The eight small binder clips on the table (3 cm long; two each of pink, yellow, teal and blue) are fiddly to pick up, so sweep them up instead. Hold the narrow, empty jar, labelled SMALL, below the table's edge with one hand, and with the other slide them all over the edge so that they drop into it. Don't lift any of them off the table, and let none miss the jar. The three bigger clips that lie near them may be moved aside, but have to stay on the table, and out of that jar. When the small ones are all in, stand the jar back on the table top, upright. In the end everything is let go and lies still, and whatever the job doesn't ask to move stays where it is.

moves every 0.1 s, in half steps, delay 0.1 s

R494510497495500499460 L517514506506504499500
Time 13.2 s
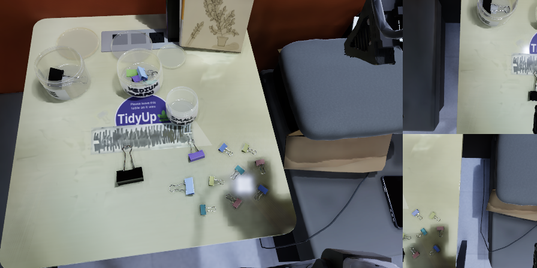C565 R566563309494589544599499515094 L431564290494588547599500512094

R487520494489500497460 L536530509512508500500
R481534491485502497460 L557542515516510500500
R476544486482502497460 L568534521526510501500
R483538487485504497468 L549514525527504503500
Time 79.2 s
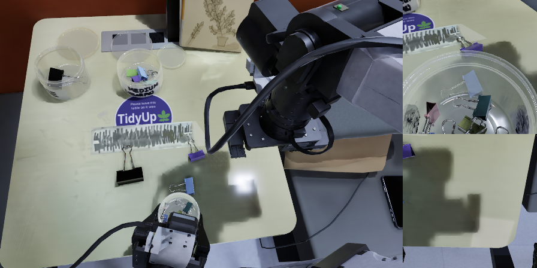C565 R537606290502600499599498513093 L506626270521537591597503476071

L515492549500514496500
L514484559502514492500
L501486573502510492500
L507482579504510491500
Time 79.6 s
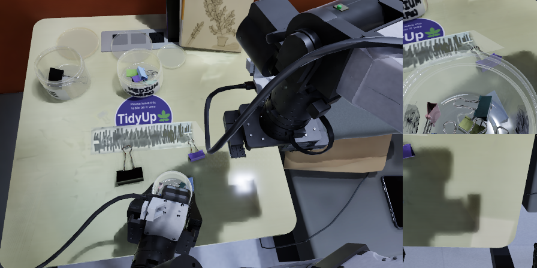C565 R537606290502600499599498513093 L501628281518539590597506478071

L524470581506514487500
L533460588509516483500
L543454574512516481500
L541456578512516481500
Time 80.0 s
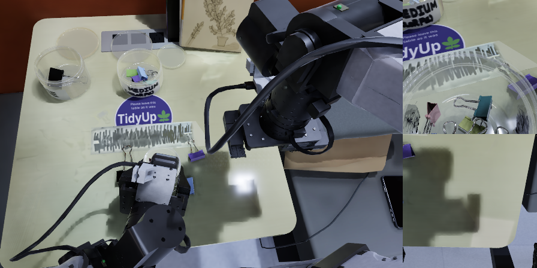C565 R537606290502600499599498513093 L498628293516540590598505480071

L534466582511514487500
L522470594509510488500
L529476597508510490500
L535484595505512493500
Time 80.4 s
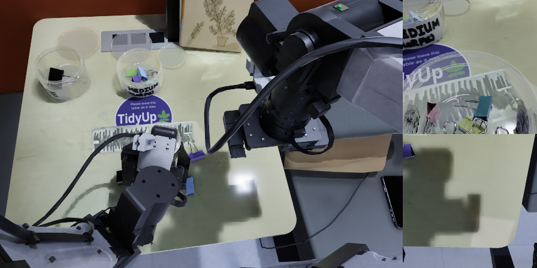C565 R537606290502600499599498513093 L497628304515540590598504481071

L538490589501512495500
L548494586502512496500
L556502581502510496500
L555506567502510496500
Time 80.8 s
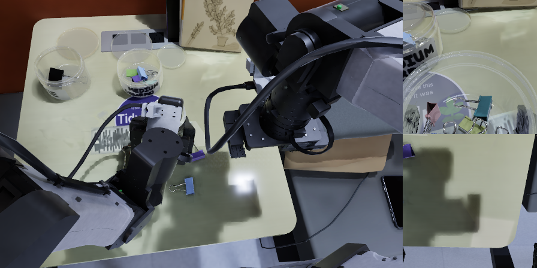C565 R537606290502600499599498513093 L502629319515540590598504482071

L556506553506510494500
L559504542510510489500
L549508529512508488500
L538504522514508487500
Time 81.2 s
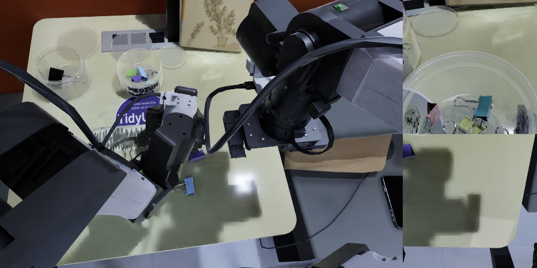C565 R537606290502600499599498513093 L506635325515542590598505482071

L532490516514508487500
L528494512510508489500
L527494510508508493524
L526494508508508493524
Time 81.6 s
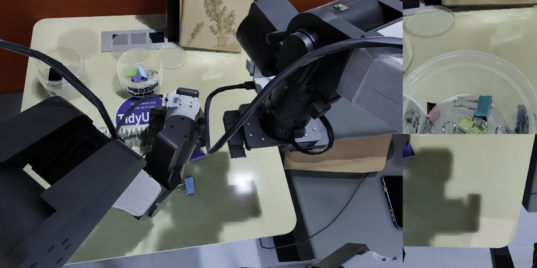C565 R537606290502600499599498513093 L507636326516538591598503482075

L526490508508508493515
L527482510509508492500
L527478510508508490500
L528478512508508490500
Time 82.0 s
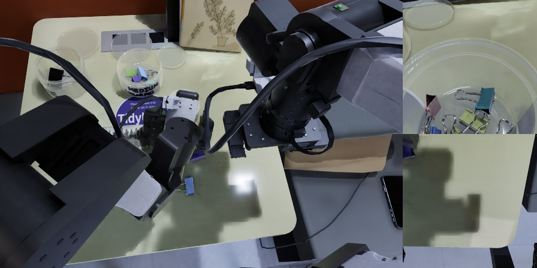C565 R537606290502600499599498513093 L507637326516539591598503482093

L523476496497506495500
L514478480483506498500
L498472457470504501500
L487454445464500502500
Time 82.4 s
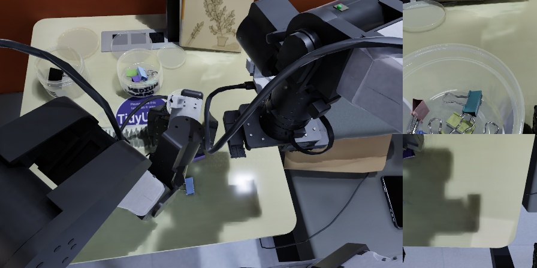C565 R537606290502600499599498513093 L509636325518541589598503479093

L474440432460500503500
L459448418451498508500
L444446412447498512500
L436438415445498513500
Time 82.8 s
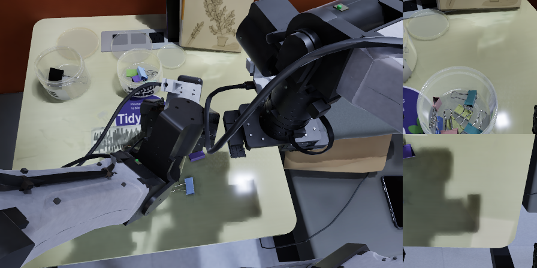C565 R537606290502600499599498513093 L507622319518552584598500479093

L448462435456498512500
L459494450466498509500
L465530460471496510500
L470530469478496506500
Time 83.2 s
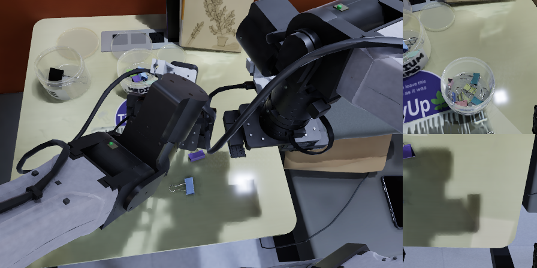C565 R537606290502600499599498513093 L504613312518563575597500477093

L477514481487496501500
L481506488491496501500
L485502490493496500500
L492496493
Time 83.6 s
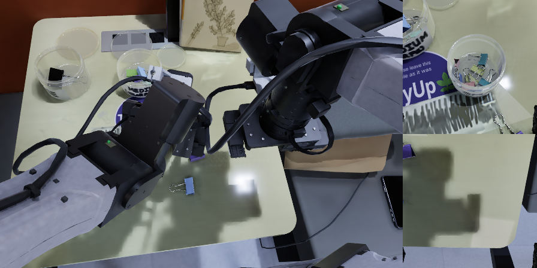C565 R537606290502600499599498513093 L501616310515570570598501478093

L496490498
L498488501
L499492503
L502496503
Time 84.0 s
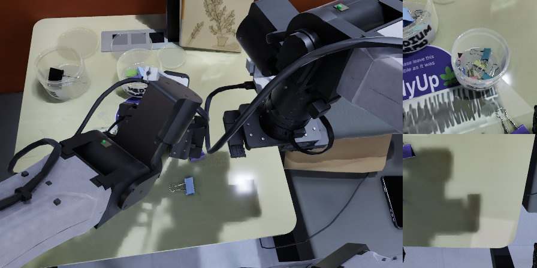C565 R537606290502600499599498513093 L501616309515570570598500479093

L502498503
L502498503
L502498503
L502498503
L502498503
L502498503
L502498503
L502498503
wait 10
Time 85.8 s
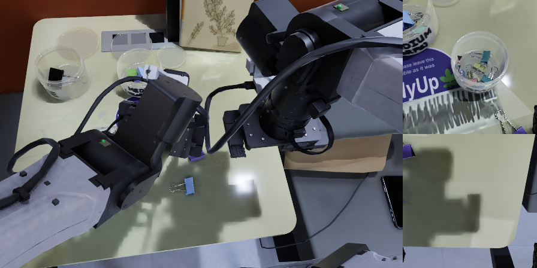C565 R537606290502600499599498513093 L501615309515569570598500479093

hold
hold
hold
hold
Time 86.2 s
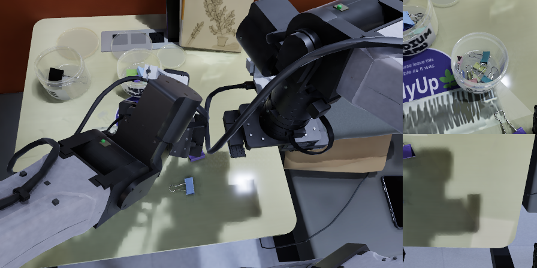C565 R537606290502600499599498513093 L501615309515569570598500479093

hold
hold
hold
hold
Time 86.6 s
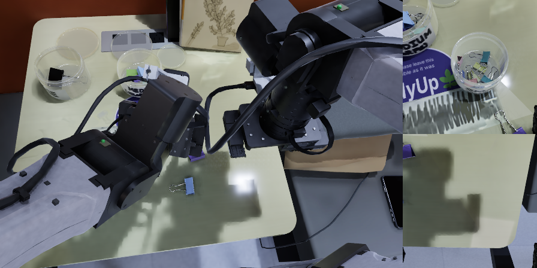C565 R537606290502600499599498513093 L501615309515569570598500479093

done
